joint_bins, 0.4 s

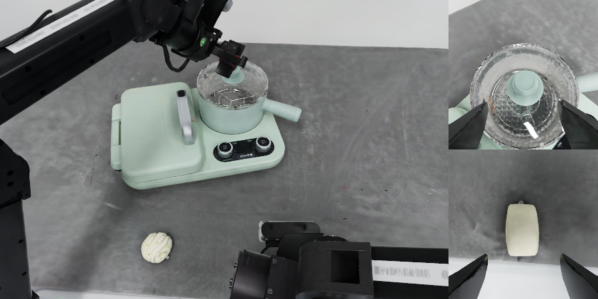R joints 79 73 48 -60 19 75, 99 -112 79, 34 0 -94, 7 -100 2, 63. L joints -33 115 117 -49 -1 0, 463 20 227, 56 -35 -75, -52 -85 0, 60. Camera -42 -23 616, 60 4 -80, 7 -100 0

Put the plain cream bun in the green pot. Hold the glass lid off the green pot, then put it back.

108 138 104 170 124 104 184 128 149 134 142 128 128 165
